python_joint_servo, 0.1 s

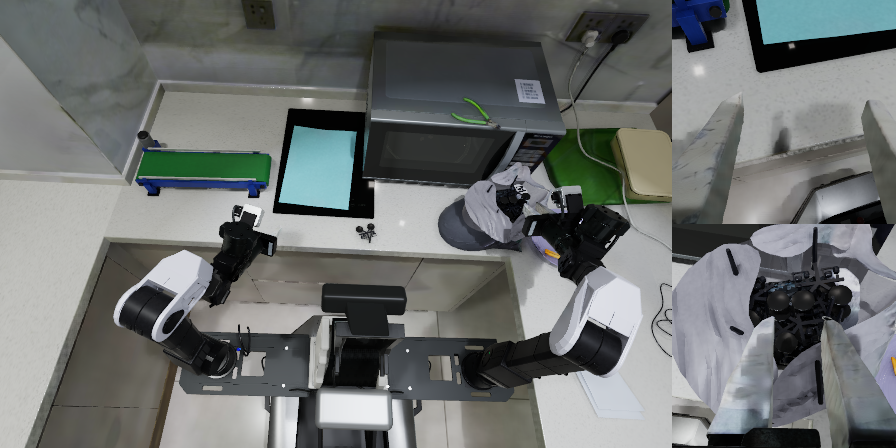R joints -30 90 -40 -15 32 -19, 348 -422 221, 88 11 -46, 12 -99 -2, 29. L joints -22 96 -12 -53 2 -6, 312 226 138, 83 -26 -50, -29 -96 1, 65. Camera -105 49 970, 46 0 -89, 3 -100 2
right.servo_j([-0.525, 1.565, -0.701, -0.270, 0.559, -0.324])
right.gripper.move(0.029)
left.servo_j([-0.379, 1.673, -0.213, -0.918, 0.034, -0.110])
left.gripper.move(0.065)

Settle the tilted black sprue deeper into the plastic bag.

right.servo_j([-0.567, 1.564, -0.649, -0.335, 0.598, -0.347])
right.gripper.move(0.030)
left.servo_j([-0.314, 1.642, -0.201, -0.894, 0.010, -0.085])
